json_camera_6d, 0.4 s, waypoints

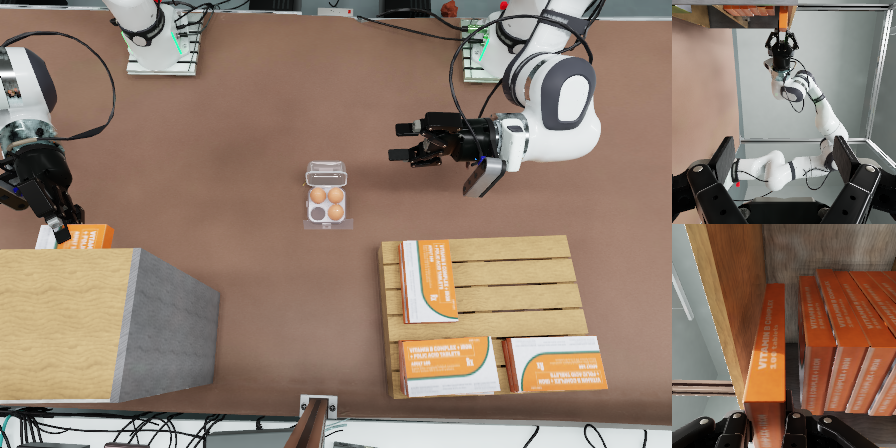R -437 23 658, 50 81 -30, 1 35 94, 25. L 98 -143 715, -100 4 -2, 1 -31 -95, 87. Camera 1040, 0 -32 -95
{"right": {"position": [-0.437, 0.023, 0.658], "rotation": [-0.864, 0.475, -0.167, 0.009, 0.347, 0.938], "gripper": 0.025}, "left": {"position": [0.098, -0.143, 0.715], "rotation": [0.047, 0.949, -0.311, 0.011, -0.312, -0.950], "gripper": 0.087}}

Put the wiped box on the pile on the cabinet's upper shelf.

{"right": {"position": [-0.433, 0.032, 0.663], "rotation": [-0.866, 0.475, -0.159, 0.005, 0.326, 0.945], "gripper": 0.000}, "left": {"position": [0.098, -0.143, 0.715], "rotation": [0.047, 0.949, -0.312, 0.009, -0.313, -0.950], "gripper": 0.088}}
